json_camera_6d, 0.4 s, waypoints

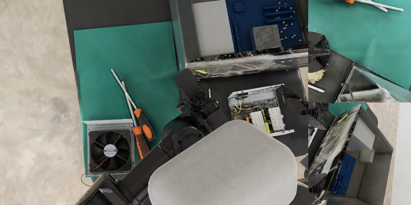R 342 -71 931, -45 -55 70, 83 -54 11, 92. L 91 3 1158, -21 -15 97, 83 -55 9, 4. Camera 1157, 0 -17 -99
{"right": {"position": [0.342, -0.071, 0.931], "rotation": [-0.319, -0.634, -0.704, 0.832, -0.543, 0.112], "gripper": 0.092}, "left": {"position": [0.091, 0.003, 1.158], "rotation": [-0.516, -0.823, -0.238, 0.831, -0.548, 0.092], "gripper": 0.004}}

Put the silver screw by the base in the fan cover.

{"right": {"position": [0.342, -0.071, 0.931], "rotation": [-0.319, -0.634, -0.704, 0.832, -0.543, 0.112], "gripper": 0.092}, "left": {"position": [0.097, 0.007, 1.124], "rotation": [-0.511, -0.823, -0.250, 0.838, -0.541, 0.068], "gripper": 0.000}}
